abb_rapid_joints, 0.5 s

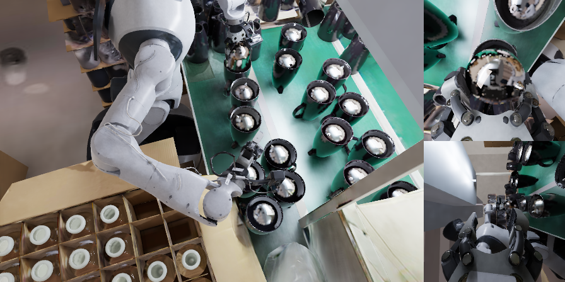R joints -6 25 -5 -90 95 -19 78, 305 -457 405, 60 80 0, 0 0 -100, 68. L joints -10 -47 7 -124 0 20 -64, 318 56 240, 14 -26 -95, -87 -50 1, 104. Camera 129 -823 1147, 4 45 -89, 100 -8 0
T_ROB_R: MoveAbsJ [-6.1,24.5,-5.4,-90.5,95.1,-19.1,78.5], vmax, fine, tool0;
T_ROB_R: g_MoveTo 68.3;
T_ROB_L: MoveAbsJ [-9.8,-46.8,7.2,-124.5,0.4,20.3,-64.3], vmax, fine, tool0;
T_ROB_L: g_MoveTo 104.3;

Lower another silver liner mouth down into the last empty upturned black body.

T_ROB_R: g_MoveTo 68.4;
T_ROB_L: MoveAbsJ [-8.5,-47.4,8.4,-123.9,1.8,20.4,-63.0], vmax, fine, tool0;
T_ROB_L: g_MoveTo 63.7;
